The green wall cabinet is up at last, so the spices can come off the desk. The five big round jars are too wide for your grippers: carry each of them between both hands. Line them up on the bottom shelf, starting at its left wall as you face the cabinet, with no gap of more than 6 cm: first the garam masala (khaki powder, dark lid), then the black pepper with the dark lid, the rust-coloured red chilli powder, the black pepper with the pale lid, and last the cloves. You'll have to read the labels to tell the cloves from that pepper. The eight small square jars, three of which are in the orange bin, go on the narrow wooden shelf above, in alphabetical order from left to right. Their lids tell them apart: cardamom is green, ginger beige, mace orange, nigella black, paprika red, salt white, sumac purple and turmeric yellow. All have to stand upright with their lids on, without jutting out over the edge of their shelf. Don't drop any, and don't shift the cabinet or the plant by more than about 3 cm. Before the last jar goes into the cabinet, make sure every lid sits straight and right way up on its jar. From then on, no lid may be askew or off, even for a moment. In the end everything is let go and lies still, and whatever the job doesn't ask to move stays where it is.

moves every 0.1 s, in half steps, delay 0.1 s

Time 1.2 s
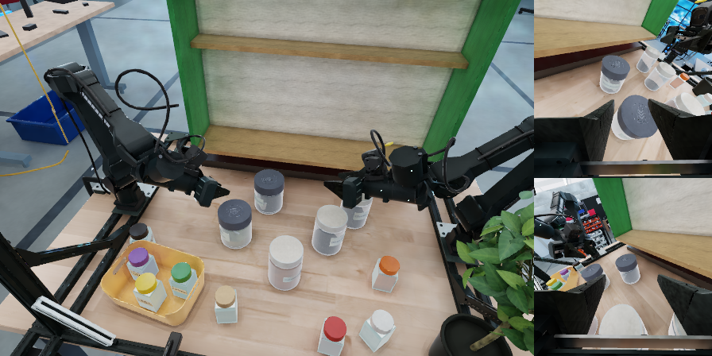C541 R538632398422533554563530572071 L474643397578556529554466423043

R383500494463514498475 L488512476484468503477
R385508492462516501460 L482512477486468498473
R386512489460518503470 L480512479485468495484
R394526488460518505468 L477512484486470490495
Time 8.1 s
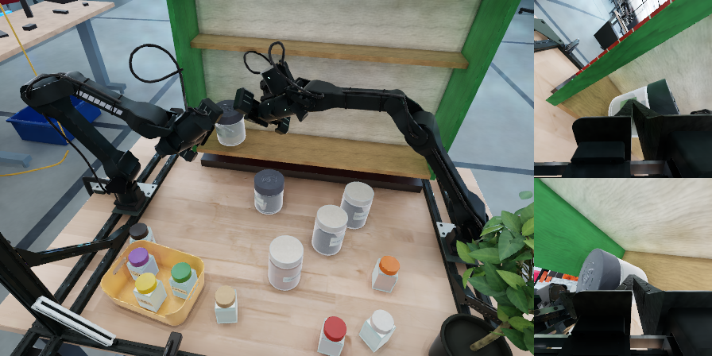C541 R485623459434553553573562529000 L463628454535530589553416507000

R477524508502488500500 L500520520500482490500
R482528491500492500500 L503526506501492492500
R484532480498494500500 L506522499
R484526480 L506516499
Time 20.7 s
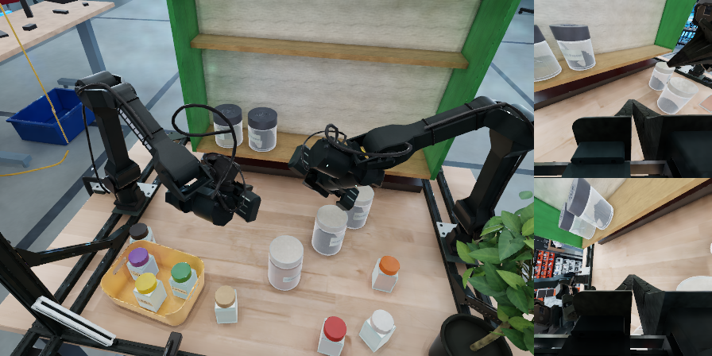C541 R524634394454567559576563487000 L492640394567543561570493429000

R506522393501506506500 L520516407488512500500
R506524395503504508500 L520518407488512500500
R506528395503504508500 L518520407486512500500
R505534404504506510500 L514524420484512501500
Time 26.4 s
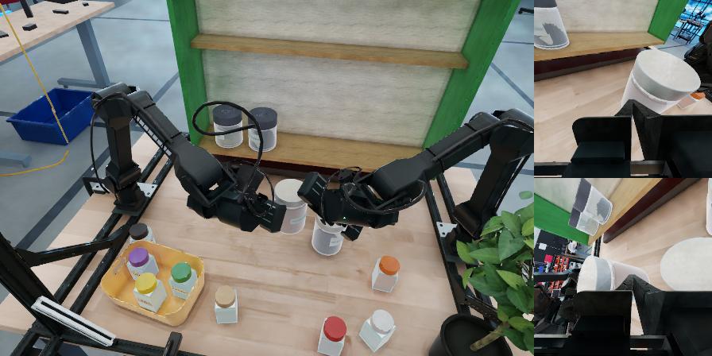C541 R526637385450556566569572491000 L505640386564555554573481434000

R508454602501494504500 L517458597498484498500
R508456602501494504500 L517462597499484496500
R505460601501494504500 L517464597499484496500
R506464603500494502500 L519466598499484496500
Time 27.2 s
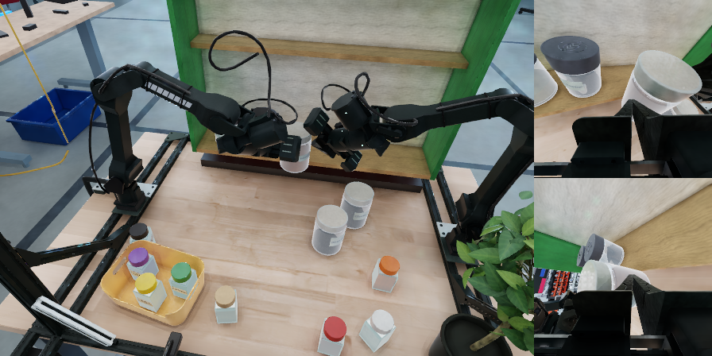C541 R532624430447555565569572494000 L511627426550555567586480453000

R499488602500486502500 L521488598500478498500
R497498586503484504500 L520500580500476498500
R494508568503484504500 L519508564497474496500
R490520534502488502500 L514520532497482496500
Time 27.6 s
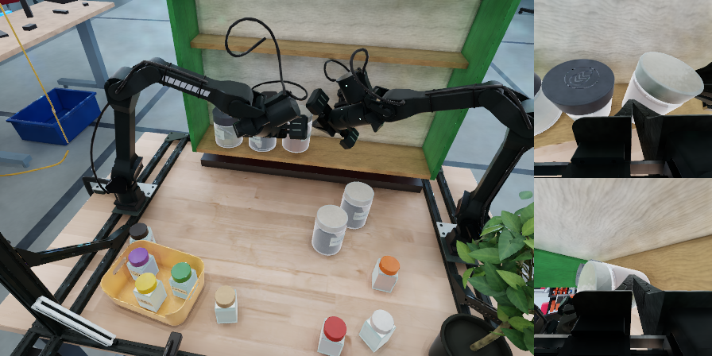C541 R534624451444555562568573497000 L513626445537554575593481468000

R488524510500490502500 L510526510499490496500
R487526494498492502500 L510526496
R486522490498492502500 L508522497
R488510488500494502500 L508510499
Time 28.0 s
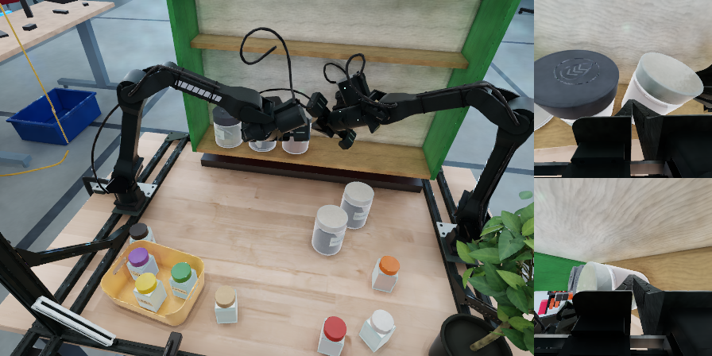C541 R535629455442555560568573499000 L514632448532554578595480475000

R488502488501494504500 L508502499
R487500486498494502500 L508500497
R485500486498494502500 L508500497
R486500488498494502500 L508500497
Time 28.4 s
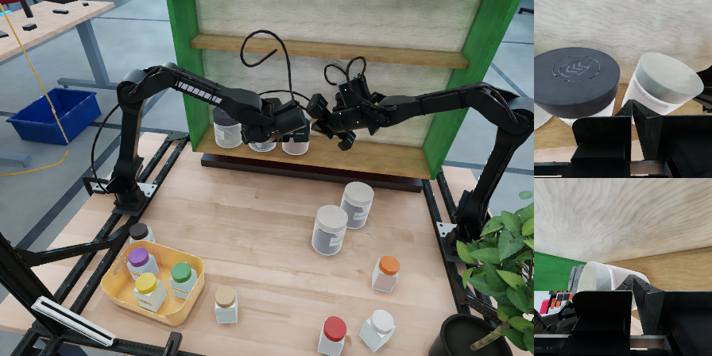C541 R535630455441554561568573500000 L514632448532553578595480475000

R488500488498494500500 L506500497
R487500486498494500500 L506500497
R485500486498494502500 L508500497
R488500488498494502500 L508498497
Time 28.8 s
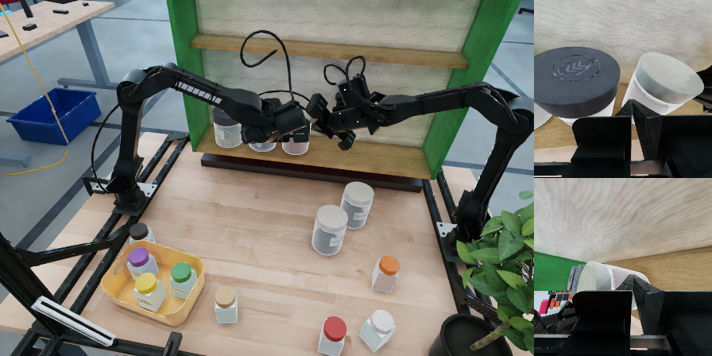C541 R535630455442554560568573500000 L514632448532553578595480475000

R488500488498494502500 L508500497
R502504498500494502500 L499504496
R518510509500494502500 L489510496
R521506504498496500500 L488506490
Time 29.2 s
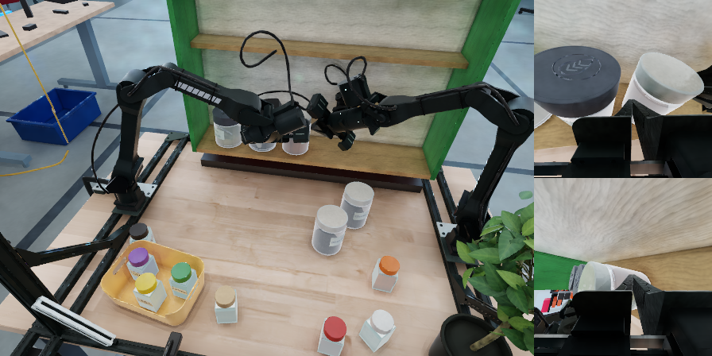C541 R535630455439553559567574501000 L514633448533553578594479475000

R522498498 L488502488498504502500
R530490474500510498500 L491492469506514509500
R535490447499514496500 L497490450509524517500
R537496420499514496500 L511496423513530518500
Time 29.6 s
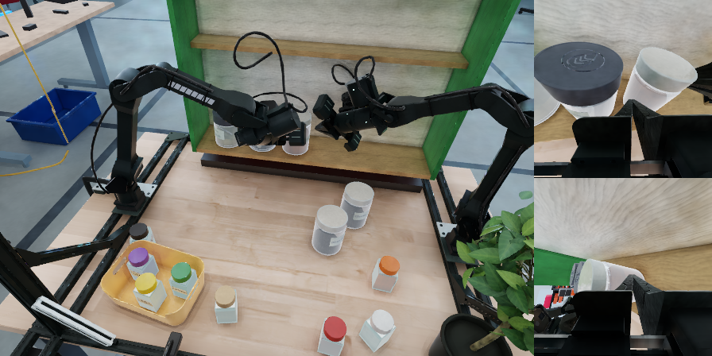C541 R539629451440554559567574501000 L512632443537554576593482468000

R536502406502510498500 L521504409517532513500
R533514397504506497500 L525510400518530511500
R530518395 L529516401518528509500
R526522396504502499500 L532520405517526503500
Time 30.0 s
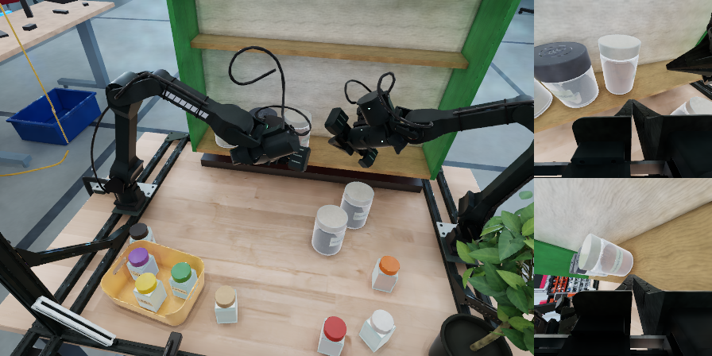C541 R546629433445554563569572498000 L516633425548549573585495447000

R526526396504500497500 L532522405516524501500
R526530396504498497500 L532522403516522499500
R524530396504494497500 L530526405516520497500
R523536399504492499500 L531530407515518491500
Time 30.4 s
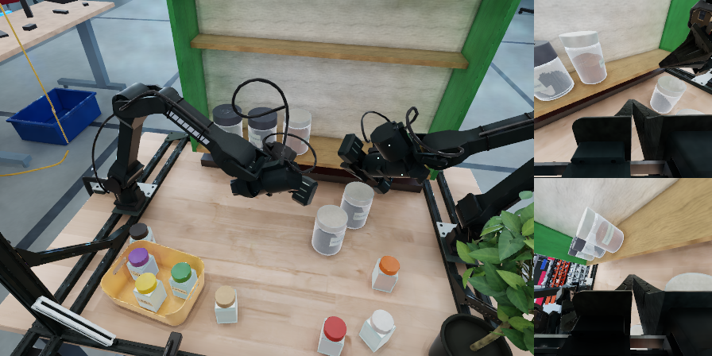C541 R551634411445553565570571502000 L522638405560542569575502434000

R523538399504490497500 L530534405514518489500
R521542409504486497500 L524536419512516486500
R518544420504484497500 L521536431511514482500
R511542447503486495500 L513534457507512483500
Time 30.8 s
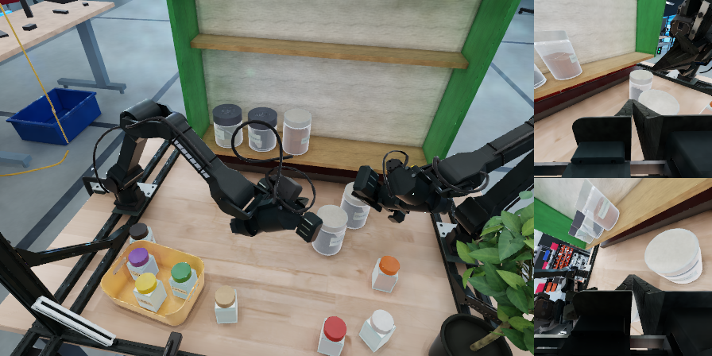C541 R556641392440551562571570510000 L527645388571530564566503425000

R507534468501486496500 L506528477503508485500
R505520491500492498500 L503516491501504492500
R502508498 L502506498
hold
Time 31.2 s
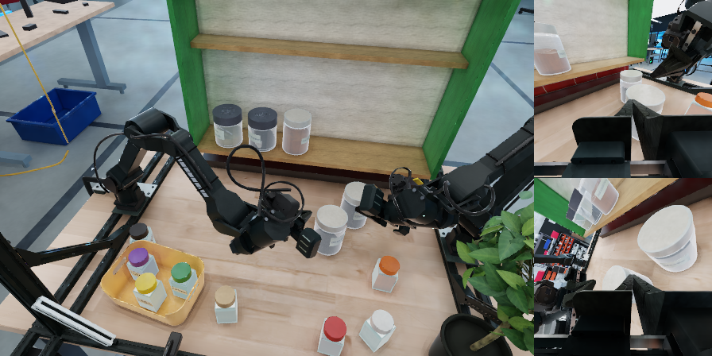C541 R557647387437552557571568516000 L528649384577522561562499422000

hold
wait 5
R500518500 L500518500
R498534498 L502536500
R498554498 L502556500
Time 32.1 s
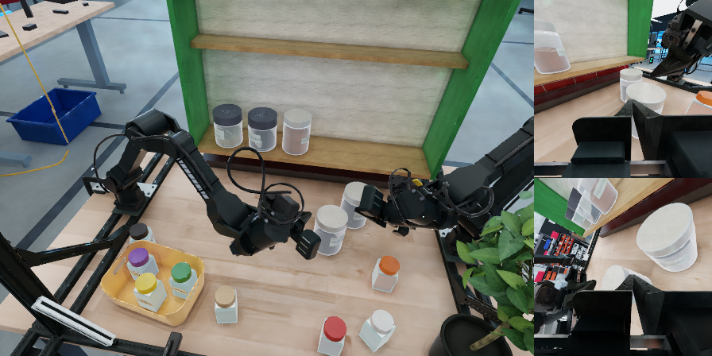C541 R557649387437552557571568516000 L528651384577522561562499422000

R495562497 L502562500
R498554498 L502554500
R498540498 L500542498
R494528499 L506528501
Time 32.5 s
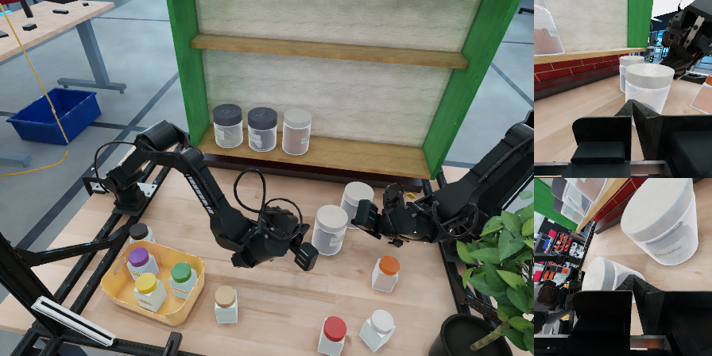C541 R556659387437552557571569516000 L528662384576522561562499422000

R488522500 L513520502
R483508497 L517506503
R481498495 L517498503
R478490492 L514492502
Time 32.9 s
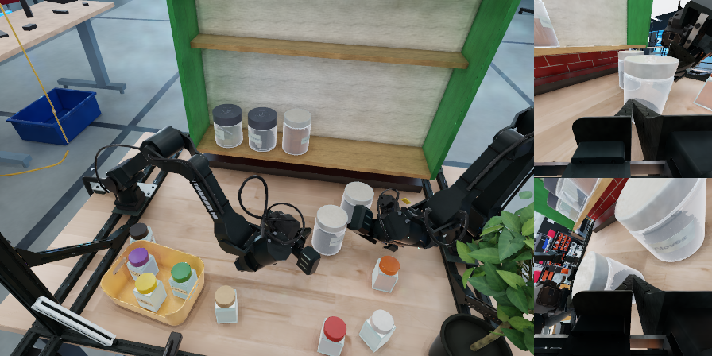C541 R554662386437552557571569516000 L531666384576522561562499422000

R482488491 L514490502
R489492494 L509492503
R491494495 L506494501
R491492497 L506496501
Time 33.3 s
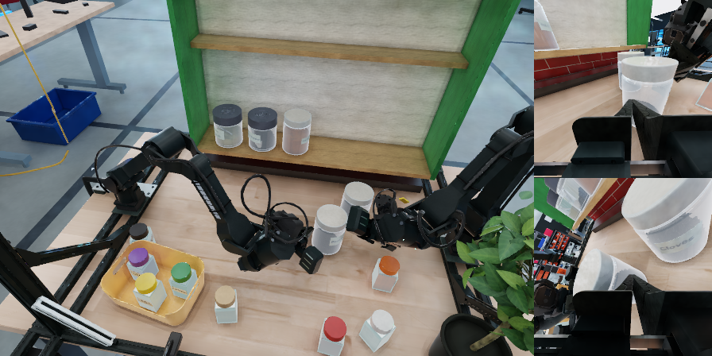C541 R553662386439553559573566517000 L531665384576522562563501422000

R491494495 L507494503
R491494495 L506494501
R491492495 L506494501
R491492495 L506494501
R491494493 L506496501
R491492493 L506494501
R493494495 L506494499
R493494495 L506494501
R491484495 L506484501
R491478495 L506476501
R492452499 L503452504498498498500
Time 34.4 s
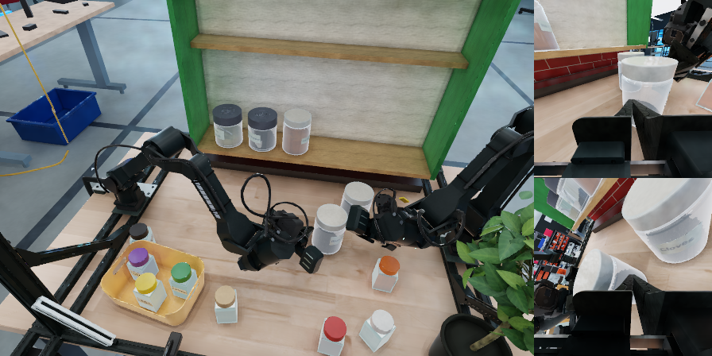C541 R553661386439553559573566517000 L531665385576522562563501422000

R491430508 L500432510498494498500
R492430514 L498434514498494498500
R493444516500500502500 L499448518
R493468507 L502470512
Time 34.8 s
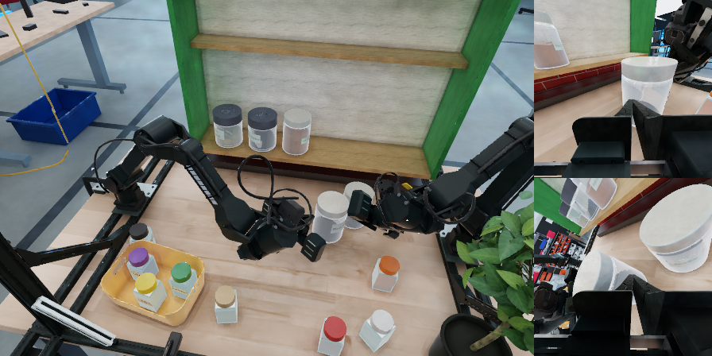C541 R552651389439553559573566516000 L531654386574522564565501424000

R492484499 L503486506
R493494495 L504494501
R493494497 L504496501
R493494497 L504496501
R493494495 L504496501
R495494495 L504496501
R493494495 L504494501
R493494495 L504496501
R493494497 L504496501
R494488499 L505492503
R492484501 L505488507500498498500
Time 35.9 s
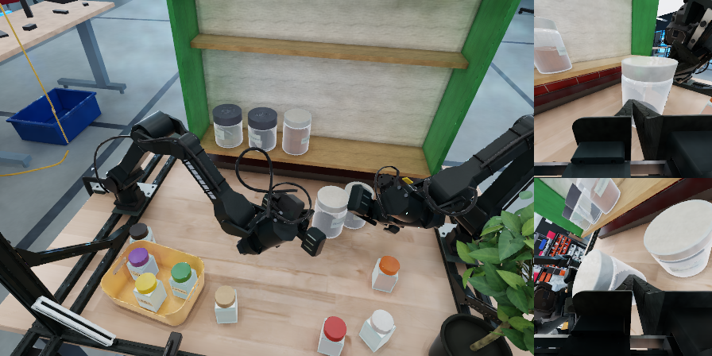C541 R552648390439552560573566517000 L531652387574522564565501424000

R491464516 L501468520500496498500
R491448530 L499452531498494498500
R491432552 L497436553498492500500
R492422568501500504500 L498428569498492500500
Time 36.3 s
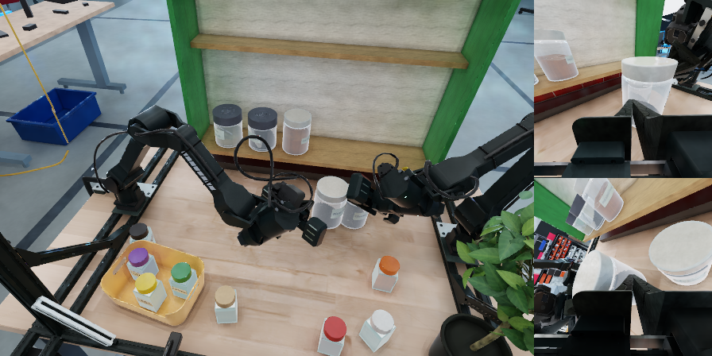C541 R552642395440553560574566516000 L530645392572521567568502427000

R496424580 L500432581500490500500
R498432584 L505438584500490498500
R501444589500496502500 L510448590500490498500
R504450595 L513454595500490500500
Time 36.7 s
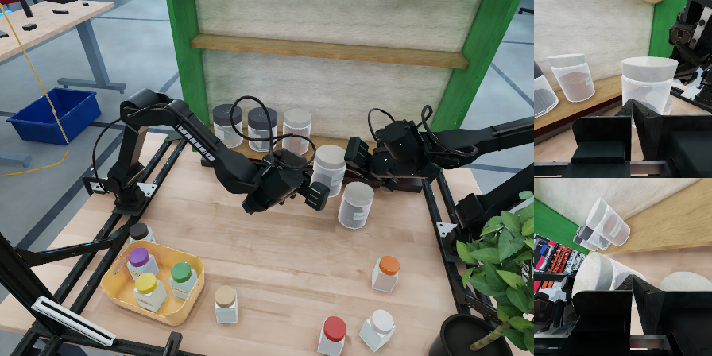C541 R552629412441553561573566514000 L531632408566521572573501432000

R506458594502496502500 L515462597498490500500
R509466596504496499500 L519468596498490500500
R513480597502494500500 L525480595500488500500
R516488601502494500500 L529486598500486500500
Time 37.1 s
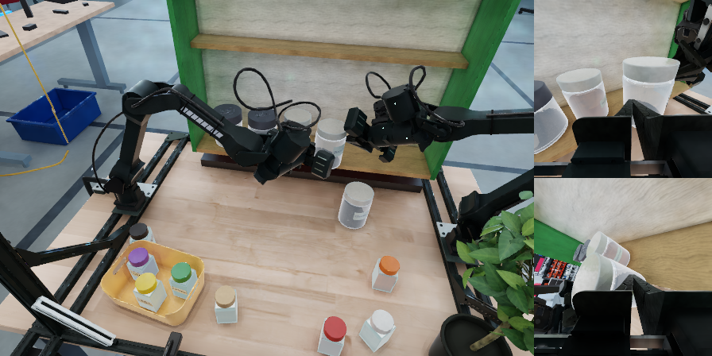C541 R555623432441553561574566514000 L534626427560522577579501438000

R513502585502492502500 L527500583500486498500
R508512570502492502500 L524512567500486498500
R500524536500492500500 L516524536500490500500
R492528512500492500500 L511530514498494500500
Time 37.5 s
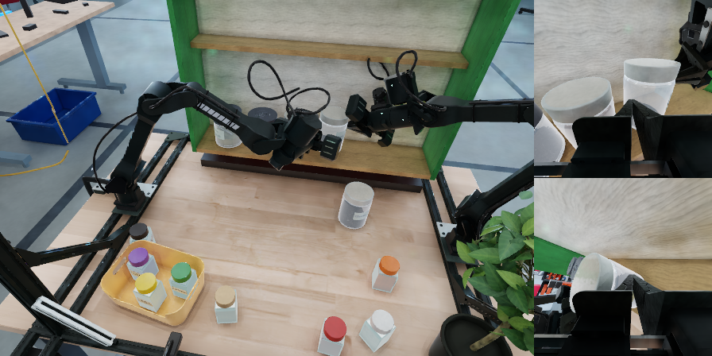C541 R559625449440553560573566515000 L538627443551522583585502447000

R489528498500494502500 L506528501
R491522495 L506524497
R490510492 L504512499
R491500493 L504504499
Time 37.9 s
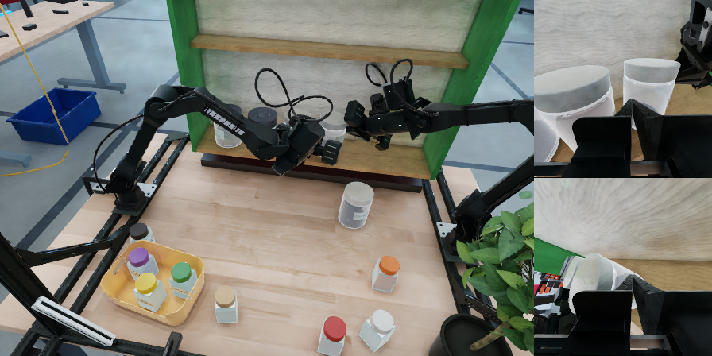C541 R559630451439553560573566516000 L539632444549522584586502449000

R491500493 L504502499
R490500492 L504502499
R490500492 L504502499
R490502492 L504502499
R491502493 L504502499
R493500493 L504502499
R493500493 L504504499
R490500492 L504502499
R491500493 L504504499
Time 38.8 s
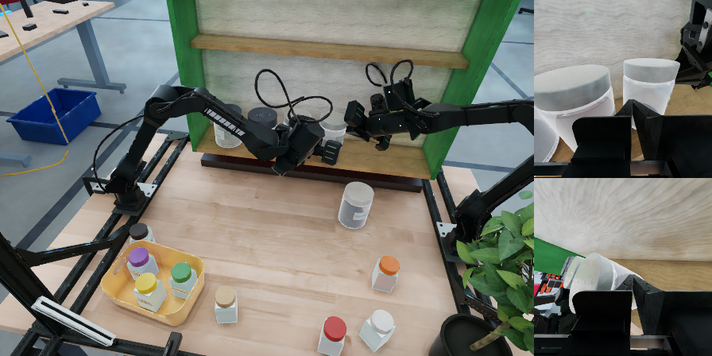C541 R559630451439552560573566516000 L539632444549522584586501449000

R490502492 L504502499
R504502499 L498504498
R518506509 L493510495
R517504505499496496500 L490510492
R519498505503500491500 L488502492497500496500
R526490483510502474500 L491496483486500488500
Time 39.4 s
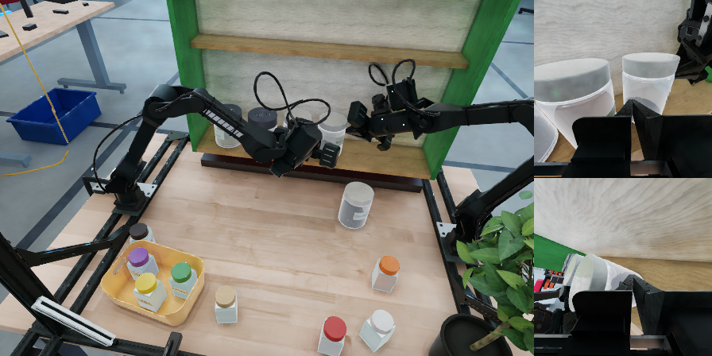C541 R561630451437553556572567518000 L538634443551523583585501447000

R535486467514506461500 L494500475477500482500
R540494440517504448500 L509508458467500473500
R545502423520498442500 L521516444460502470500
R543516409521492444500 L533522433456504469500
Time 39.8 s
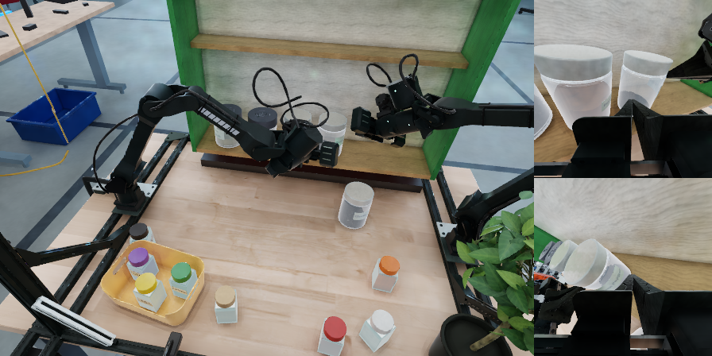C541 R567628442453563563588541524000 L538635436554530579584480450000

R536526404521488448500 L538530428454504471500
R530534403524482453500 L540530426455504473500
R528540406525478457500 L540528428453506474500
R525546410532470460500 L535528433449506476500
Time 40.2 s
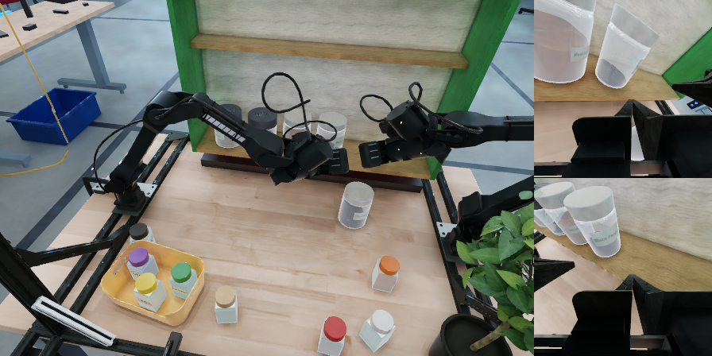C541 R574633423469565569592503539000 L545640422562542566576449460000

R522550415536466459500 L532526438448506479500
R515552436536464463500 L523526455453504484500
R510546456535464469500 L517524467457504487500
R506536479527472479500 L509518482468502493500
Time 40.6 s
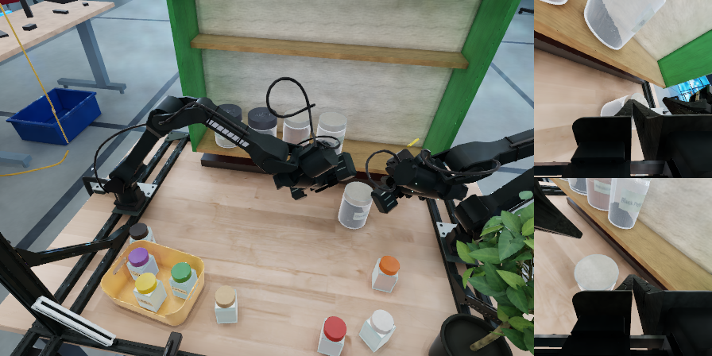C541 R578642408467556576576469556000 L550646410570553548568429479000

R502524489520480486500 L504514489475500496500
R502512498511490494500 L501506496487500498500
L500504498
hold
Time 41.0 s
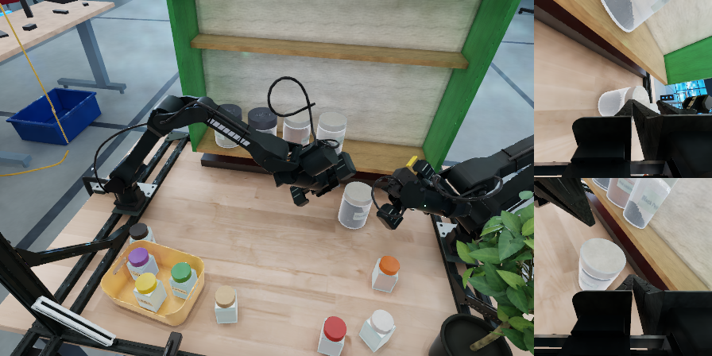C541 R578647405461549578565455561000 L551648409571558540566425490000

hold
hold
R498518500 L500516500
R498536498 L502536500
R498556498 L504554499
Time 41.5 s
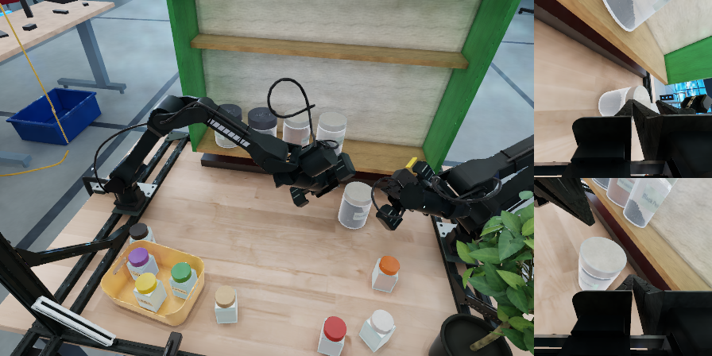C541 R578649405461549578565455561000 L551650409571557540566425490000

R498564498 L504566499
R498554500 L504554499
R498540498 L502542500
R494530499 L508528499
